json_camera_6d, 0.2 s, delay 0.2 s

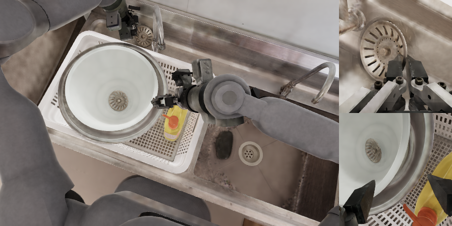R -21 -40 744, -48 -2 88, 87 -17 47, 72. L -138 -318 954, 19 14 97, -98 11 17, 7. Camera 1078, 3 -28 -96
{"right": {"position": [-0.021, -0.040, 0.744], "rotation": [-0.143, -0.985, -0.099, 0.868, -0.172, 0.466], "gripper": 0.072}, "left": {"position": [-0.138, -0.318, 0.954], "rotation": [0.086, 0.984, -0.156, -0.979, 0.113, 0.171], "gripper": 0.007}}

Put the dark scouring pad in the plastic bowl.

{"right": {"position": [0.031, -0.028, 0.742], "rotation": [-0.102, -0.992, -0.071, 0.889, -0.123, 0.441], "gripper": 0.081}, "left": {"position": [-0.139, -0.320, 0.941], "rotation": [0.089, 0.984, -0.155, -0.979, 0.115, 0.169], "gripper": 0.000}}
